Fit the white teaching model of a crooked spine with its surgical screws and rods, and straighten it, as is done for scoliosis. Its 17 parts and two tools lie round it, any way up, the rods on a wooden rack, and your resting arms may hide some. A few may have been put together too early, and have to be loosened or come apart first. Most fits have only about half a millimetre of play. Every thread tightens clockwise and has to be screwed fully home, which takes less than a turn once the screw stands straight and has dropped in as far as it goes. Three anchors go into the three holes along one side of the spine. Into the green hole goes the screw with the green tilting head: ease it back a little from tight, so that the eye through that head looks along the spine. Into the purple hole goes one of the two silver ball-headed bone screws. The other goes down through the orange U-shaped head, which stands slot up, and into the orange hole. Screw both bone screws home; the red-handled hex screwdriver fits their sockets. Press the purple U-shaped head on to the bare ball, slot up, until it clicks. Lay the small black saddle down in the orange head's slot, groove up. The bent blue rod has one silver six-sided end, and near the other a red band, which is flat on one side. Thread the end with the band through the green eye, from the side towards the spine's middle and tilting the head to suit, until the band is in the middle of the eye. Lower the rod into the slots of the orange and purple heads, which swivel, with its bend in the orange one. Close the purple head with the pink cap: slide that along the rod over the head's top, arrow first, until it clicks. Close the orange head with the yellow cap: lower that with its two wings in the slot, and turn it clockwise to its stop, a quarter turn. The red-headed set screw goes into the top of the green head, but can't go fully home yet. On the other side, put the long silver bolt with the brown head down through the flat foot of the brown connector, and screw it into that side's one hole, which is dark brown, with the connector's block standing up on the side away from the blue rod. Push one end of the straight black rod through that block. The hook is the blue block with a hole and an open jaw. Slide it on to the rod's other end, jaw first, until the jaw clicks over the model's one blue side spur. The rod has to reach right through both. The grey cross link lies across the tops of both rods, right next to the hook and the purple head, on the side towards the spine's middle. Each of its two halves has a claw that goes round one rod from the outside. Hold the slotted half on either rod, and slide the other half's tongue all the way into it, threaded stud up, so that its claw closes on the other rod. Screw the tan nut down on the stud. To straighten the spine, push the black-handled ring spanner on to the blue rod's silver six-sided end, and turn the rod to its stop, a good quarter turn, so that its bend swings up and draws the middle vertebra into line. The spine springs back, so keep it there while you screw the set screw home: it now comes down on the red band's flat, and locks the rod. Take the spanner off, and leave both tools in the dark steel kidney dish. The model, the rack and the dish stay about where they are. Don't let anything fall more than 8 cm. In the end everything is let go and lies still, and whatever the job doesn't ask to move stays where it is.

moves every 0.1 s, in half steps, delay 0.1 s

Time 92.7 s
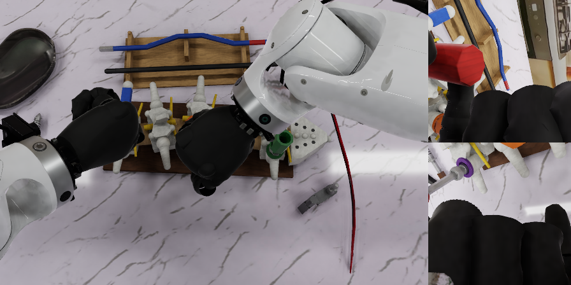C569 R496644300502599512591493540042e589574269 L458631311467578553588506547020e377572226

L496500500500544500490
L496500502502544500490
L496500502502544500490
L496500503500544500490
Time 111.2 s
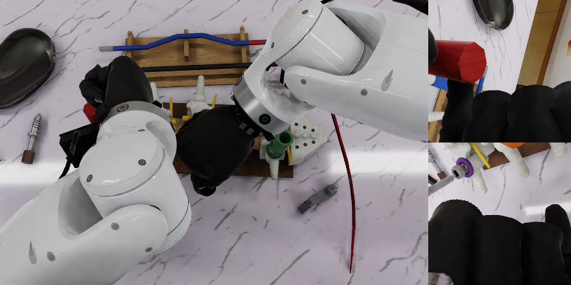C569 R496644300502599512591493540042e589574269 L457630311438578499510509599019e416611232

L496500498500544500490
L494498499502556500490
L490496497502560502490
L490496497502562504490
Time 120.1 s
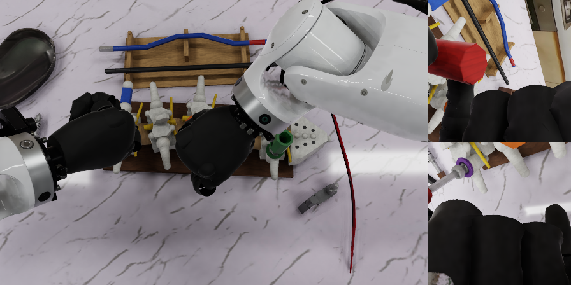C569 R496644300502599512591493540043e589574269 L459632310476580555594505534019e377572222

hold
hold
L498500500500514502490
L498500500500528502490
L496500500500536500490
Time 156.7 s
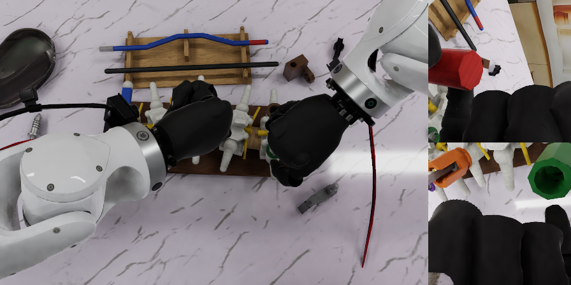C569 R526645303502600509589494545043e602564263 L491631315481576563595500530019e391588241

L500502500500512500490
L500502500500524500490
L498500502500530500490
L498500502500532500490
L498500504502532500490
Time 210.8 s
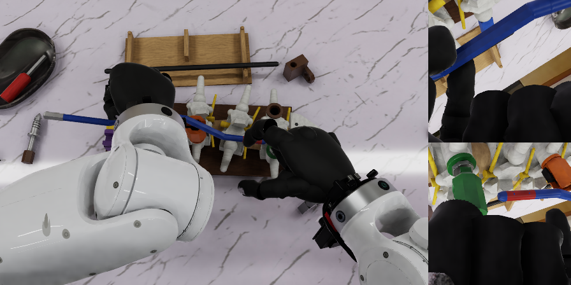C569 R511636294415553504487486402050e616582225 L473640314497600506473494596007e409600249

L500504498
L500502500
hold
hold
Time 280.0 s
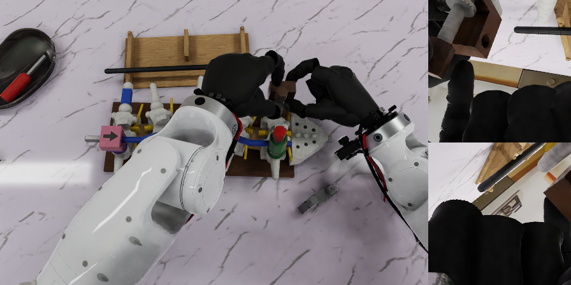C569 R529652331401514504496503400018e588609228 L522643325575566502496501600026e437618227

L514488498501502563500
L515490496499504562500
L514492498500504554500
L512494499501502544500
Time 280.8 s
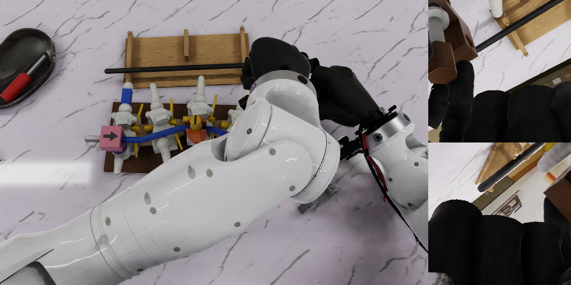C569 R529652331401513504496503400018e588609228 L524642325518598501496500600026e446610250

hold
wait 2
L502500496
L505500495500504502500
L504498497
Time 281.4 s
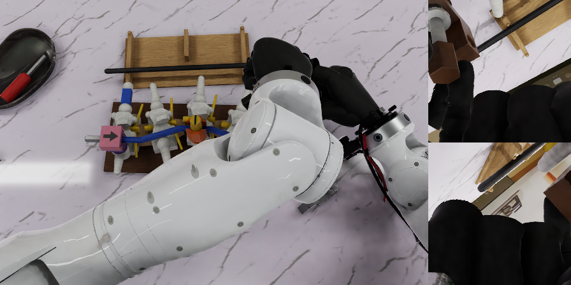C569 R529652331401514504496503400018e588609228 L524643324518598500496500600026e447610250

hold
L500498500500500498472
L500498500500500498472
L500500500500500500490
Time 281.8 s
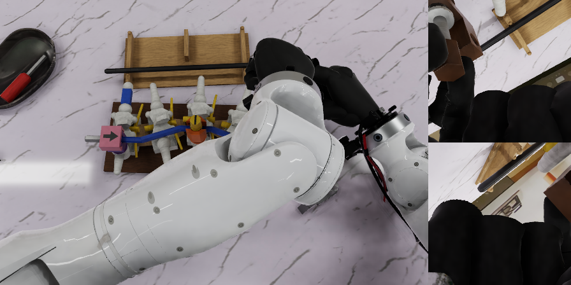C569 R529652331401514504496503400018e588609228 L525643324517598500497500600014e446610250

L500500500500500500490
L500500500500500500490
L500500500500516500490
L500502500500532500490
L498502500500542500490
L496502500500546500490
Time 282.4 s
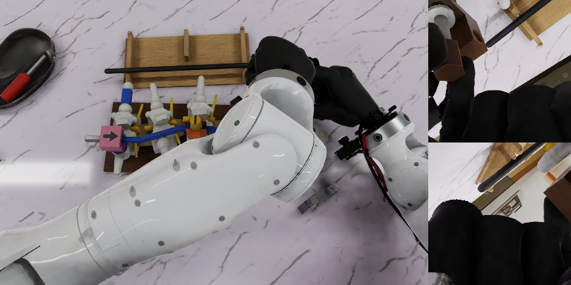C569 R529652331401514504496503400018e588609228 L525643324517598498513500599014e442609251

L496502500500546500490
L496502500500546500490
L496502500500548500490
L496502502500548500490
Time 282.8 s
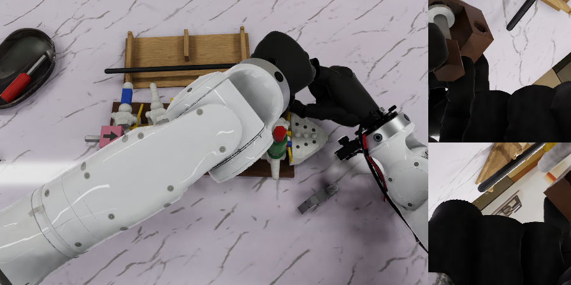C569 R529652331401514504496503400018e588609228 L525643324516598491550500587014e431606254

L496502502500548502490
L494502503500548502490
L496502503502548502490
L496502503502548500490
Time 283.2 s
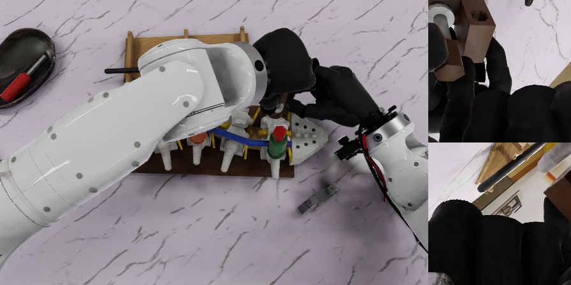C569 R529652331401514504496503400018e588609228 L525643323512598487574500567014e426601258

L496504503500548500490
L496504503500548502490
L495504505500546502490
L495504505500546502490
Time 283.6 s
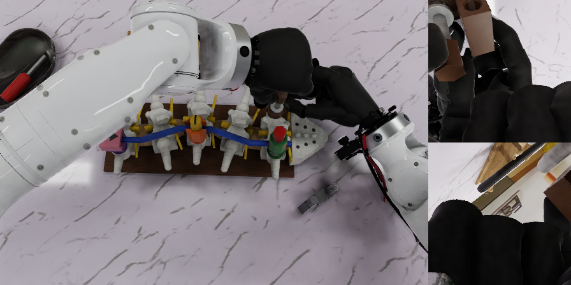C569 R529652331401514504496503400018e588609228 L525643323507598484593499537014e426594265

L495504505500546502490
L495504505500548504490
L495504505500548504490e552422557
L495504507500546504490e566416552
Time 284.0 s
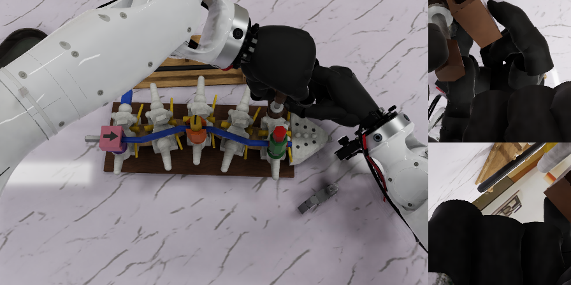C569 R529652331401514504496503400018e588609228 L524643323502598482600498502014e434585274

L493504509502548504490
L493504509502548504490
L493504507502538504490
L491502505505528505490
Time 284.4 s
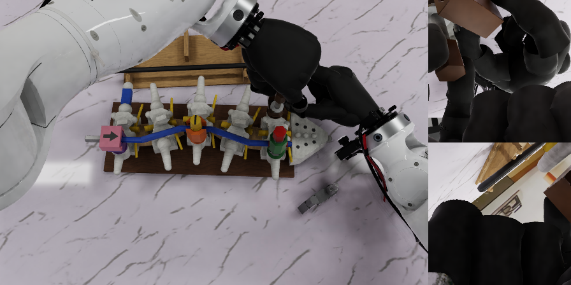C569 R529652331401514504496503400018e588609228 L524643323496598482594497466014e453573280

L493502505505512507490
L493502505e523500493
L495502505
L495502505
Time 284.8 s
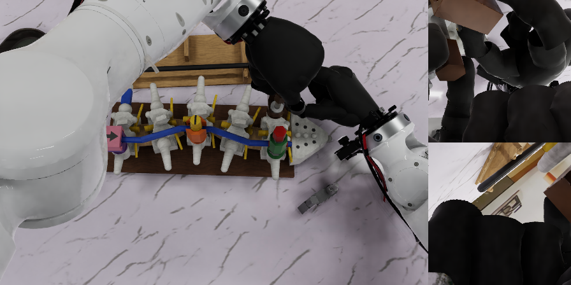C569 R529652331401514504496503400018e588609228 L524643323494599485592500461014e465571278

L494502503
L494502503
L496502503
L496502503
L496502503
L496502503
L496502503
L498502504
L498502502
L498502502
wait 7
L498502502500500500519
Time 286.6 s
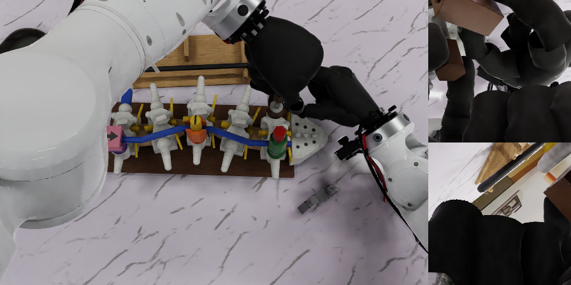C569 R529652331401513504496503400018e588609228 L524643324493599485592500461014e465571278

L498502502500500500519
L500502502500500500512
L506498497
L507498495
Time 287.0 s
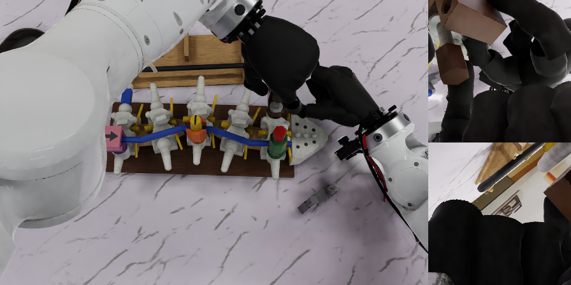C569 R529652331401513504496503400018e588609228 L523644325492599486592502461025e465571278

L507498495
L506498497
L504498498
L504498498
hold
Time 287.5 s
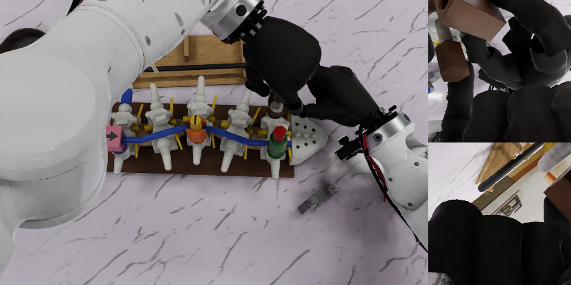C569 R529652331401514504496503400018e588609228 L523643324493599485592501461025e463572278

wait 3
L500500500502484500500
L500500500502466502500
L497490496504442500500e303536501
L501482490506424499500e319564466
L497484488508402503500e338584440
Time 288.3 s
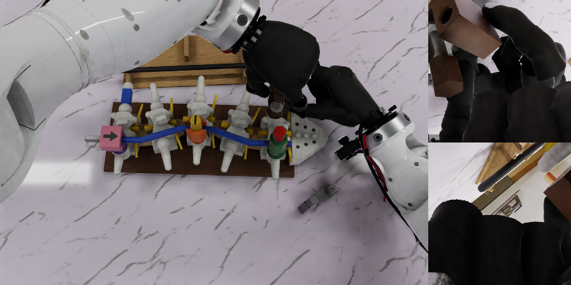C569 R529652331401514504496503400018e588609228 L524645326495599486599503483025e444574280

L491482489507382505500e362594423
L484482486505364509500e391598415
L478482483503350508500e432600415
R493498495 L470484478499340508500e477598421
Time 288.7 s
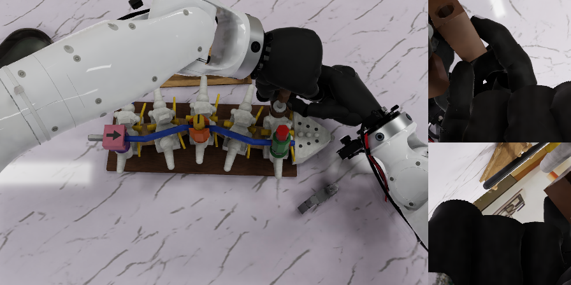C569 R530653332401514506495503400018e588609228 L527645328500600495596501530027e430585273

R491500495 L470488462494342503500e524588434
R493500495 L478494451492354499500e566572453
R493500495 L494496453495372495500e600550472
R493500495 L508500463497400496500e602528486
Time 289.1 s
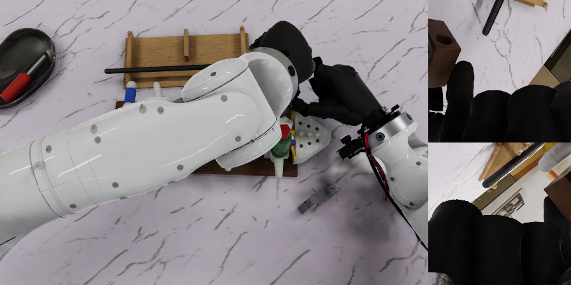C569 R530652332401514506495503400018e588609228 L522643329499600500538500592027e433596265

R493500495 L517504476498432498500
R495502495 L507506495502458502500
R494502497 L502504500502472502500
R494502497 L500502500500486502500
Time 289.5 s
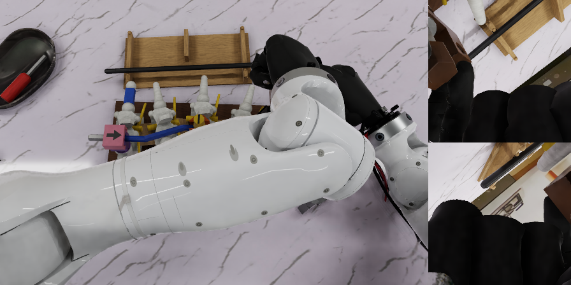C569 R530652332401514505495503400018e588609228 L524643325500600500493500600027e449599264

R494502497 Le509506493
R496502498 Le503508492
R496502498
R494502497
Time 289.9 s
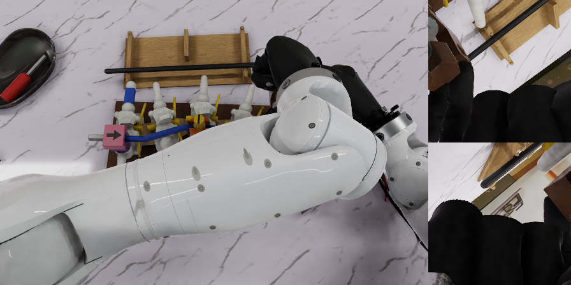C569 R530652332401514505495503400018e588609228 L524643325499600500489500599027e452600263

R494502497
R496502498
R496502498
R496502498
R496502498
R496502498
R496502498
R496502498
R496502498 L502502498500494498500
R496502498 L506502497500488498500
R496502498 L506502497500492498500
R496502498 Le507508491
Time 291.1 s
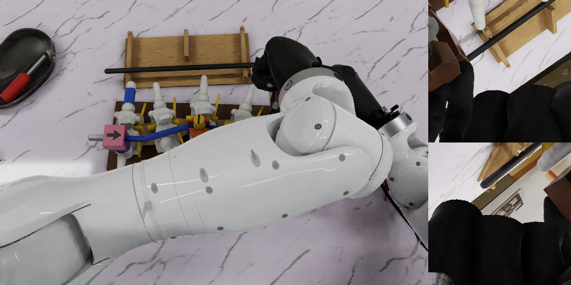C569 R530652332401514505495503400018e588609228 L524643325500600500484500599027e454600262

R496502498 L498500500500500500472e503508490
R496502498 L500502498498500500472
R496502498 L500500500500500500490
R496502498 L500500500500500500490
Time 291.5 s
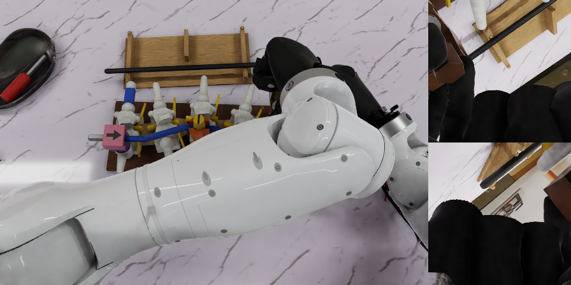C569 R530652332401514505495503400018e588609228 L524643325500600500484500599014e454601261

R496502498 L500500500500500500490
R496502498 L500502500500516500490
R496502498 L500502500500530500490
R496502498 L498502500500540500490
R496502498 L498502500500544500490
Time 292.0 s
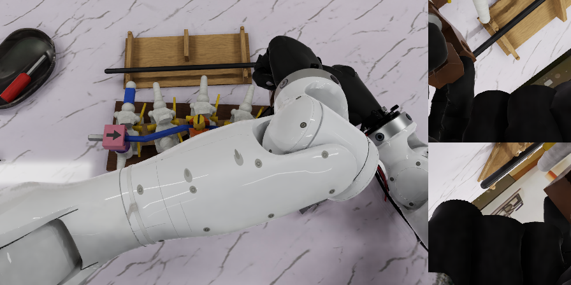C569 R530652332401514505495503400018e588609228 L525644325500600500503500600014e447601261

R496502498 L496502500500546500490
R496500498 L494502497500546500490
R494500497 L494502499500544500490
R496500498 L494502499500544500490
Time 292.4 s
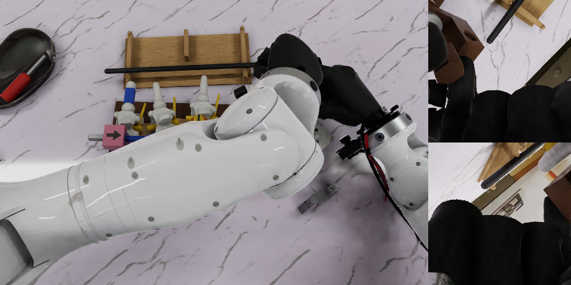C569 R530652332401514505495503400018e588609228 L525644325501600500532499595014e437601262

R496500498 L494502499500546500490
R496500498 L492502499500546502490
R496500498 L492502501500546502490
L494502501500546502490
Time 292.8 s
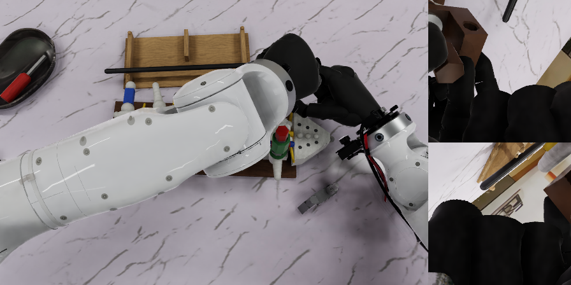C569 R530652331401514505496503400017e588609228 L525644324501600500565499576014e427597263

L494502503500546502490
L494502503500544502490
L493502505500544500490
L493502505502546500490
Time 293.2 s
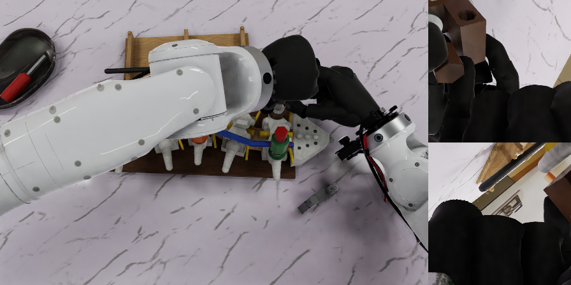C569 R529653331401514505496503400017e588609228 L525644324501600500585499553014e423592266

L493502505502546502490
L493502507500544502490
L493502507500544502490
L493502507502544502490
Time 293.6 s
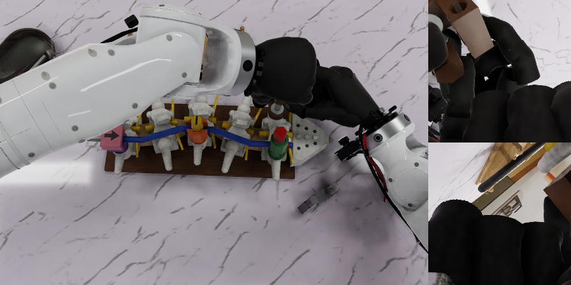C569 R529653331401514504496503400017e588609228 L525644324502600499598499522014e424586271

L495502509502544502490
L495502509500544504490
L493502511500544504490
L493502511502544502490
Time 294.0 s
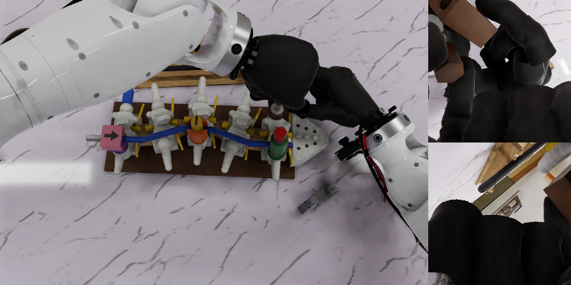C569 R529653331401514504496503400017e588609228 L525644324502600499599498488014e431578277

L493502511502534502490
L495502511502526504490
L495502511502512504490
L495502511
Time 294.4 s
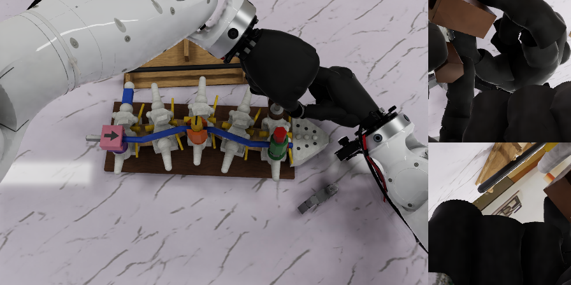C569 R529653331401514504496503400017e588609228 L525644324501600498593498464014e442572281

L493500509502498500518
L493500507502498500518
L493500507502498502512
hold
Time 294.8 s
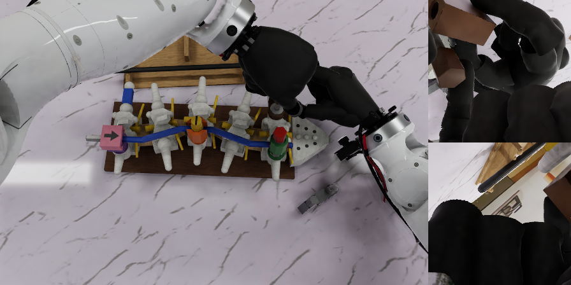C569 R529653331401514504496503400017e588609228 L524644325500600499594500465024e443572281

hold
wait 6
L500500500504484500500
L500500500506468501500
L499498490508448497500
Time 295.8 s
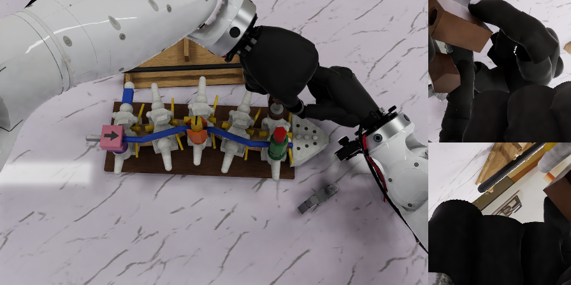C569 R529652331401514504496503400017e588609228 L524644326499600502596502473024e439574280

L501496490512432497500
L502494484514420498500e421572440
L502492482514414498500e447574437
L498496480512420499500e474568445
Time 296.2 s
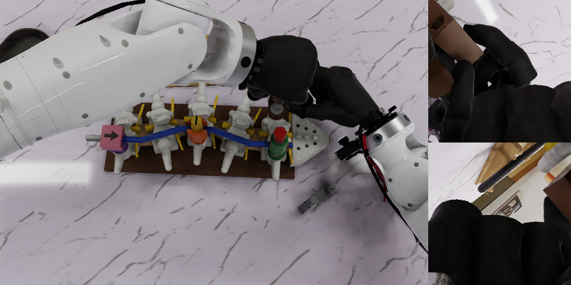C569 R529652331401514504496503400017e588609228 L524644327496599511599502517025e425584273

L501498476508432499500e497558455
L507500477502458496500
L507500489502474498500
L505500495502488500500
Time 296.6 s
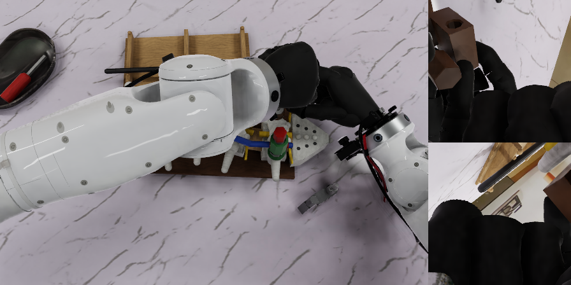C569 R529652331401514504496503400017e588609228 L523644325490598514582500558025e423593265

L507500495
hold
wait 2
L500502496498504500500
L501500494498510500500
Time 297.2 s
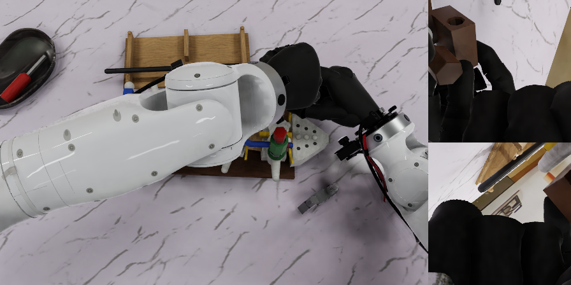C569 R529652331401514504496503400017e588609228 L524644324490598514582500558025e424594265

L498500498500508500500
hold
L498502498500500500473
L500502500500500500473
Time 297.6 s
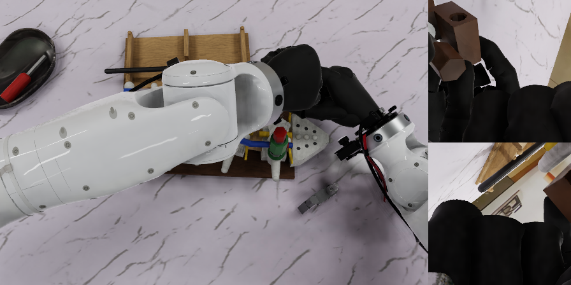C569 R529652331401514504496503400017e588609228 L524643324491598515583499555020e423594265

L500502500500502500489
L500502498500502500489
L498502500500500500489
L498502500500512500490
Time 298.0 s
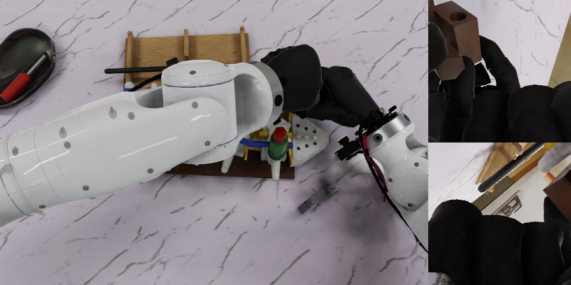C569 R529652331401514504496503400017e588609228 L524644324491598515584499555015e423593266

L498504500500526500490
L498504502500536502490
L496504502500540502490
L496504503500540502490
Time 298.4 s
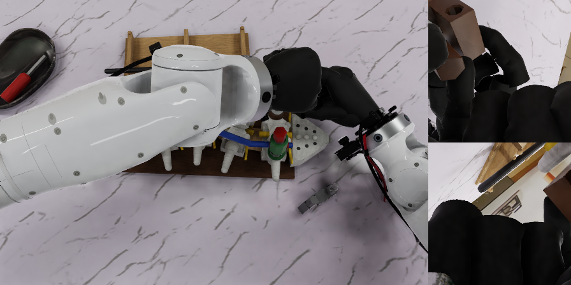C569 R529652331401513504496503400017e588609228 L524644324495598517594499533014e421589268

L496504503500540502490
L494502503500542502490
L494504503500542502490
L496504503500540502490
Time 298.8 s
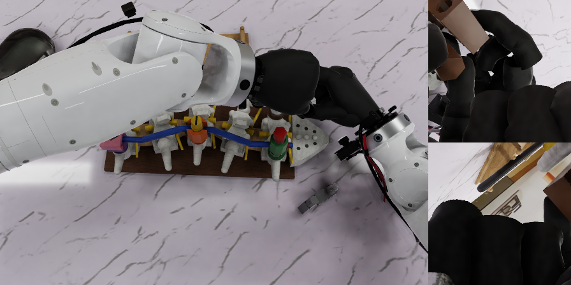C569 R529652331401513504496503400017e588609228 L524644324500598518600499507014e421584272

L496502503500540502490
L496504503500532504490
L496504503500522504490
L496504503500512502490
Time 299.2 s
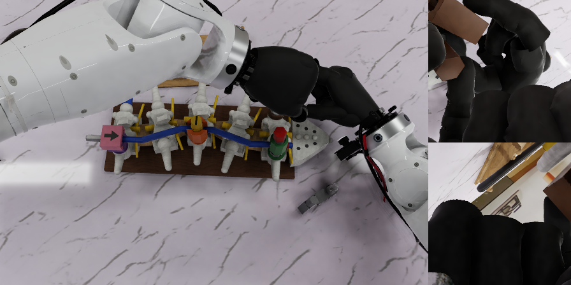C569 R529652331401513504496503400017e588609228 L524644324504598517598499481016e426578276

L494504503
L494504503500500502517
L496504503500498502517
L496504503500498502512
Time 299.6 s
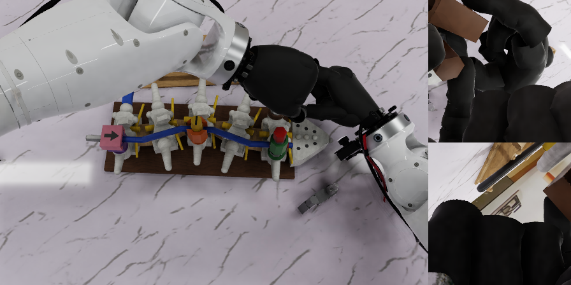C569 R529652331401513504496503400017e588609228 L524644324505598517598499478020e427577277

hold
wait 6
L500476500
L500452500
L489440507492482497500
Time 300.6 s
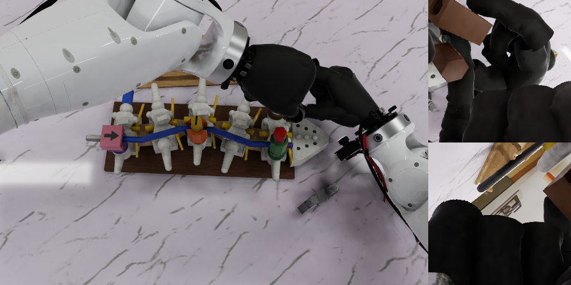C569 R529652331401513504496503400017e588609228 L523641324503599516598500479024e425577276

L476444511485464494500
L458474511475444493500
L450498512467430490500
L446518512463424490496
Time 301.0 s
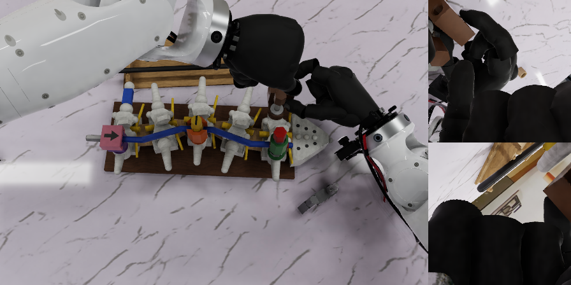C569 R529652331401513504496503400017e588609228 L517634327504600502599496512024e417579273

L446526512463424490500
L446530510465424490500
L444532511465424492500
L446534510463424492500
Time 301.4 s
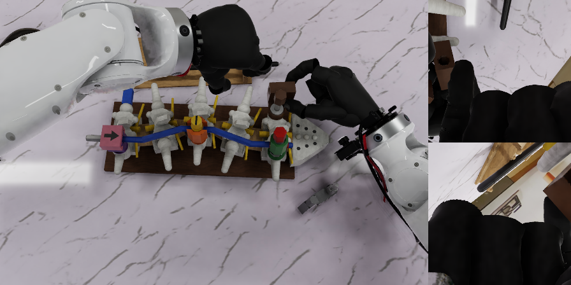C569 R529652331401513504496503400017e588609228 L504641331518596479572502570024e410588262

L448532512463424490500
L448532512465426490500
L450530514467426492500
L458530511471438492500
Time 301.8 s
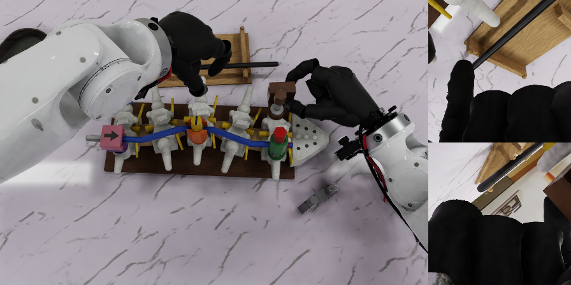C569 R529652331401513504496503400017e588609228 L492648334538588471524521595024e408594256

L471528509475450491500
L477526507483462494500
L483520506488474497500
L494510501494488499500
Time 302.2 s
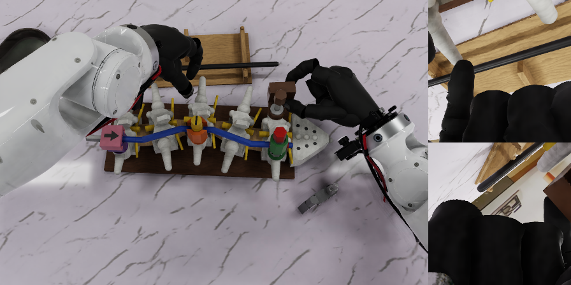C569 R529652331401513504496503400017e588609228 L487653335550582472499533594024e410597254

hold
L504498500
L504498500
hold
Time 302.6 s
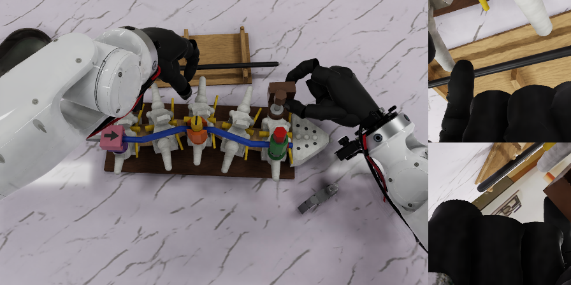C569 R529652331401513504496503400017e588609228 L487653335551582472497534594024e411598254

hold
hold
L502508520
L501518538
L499530558
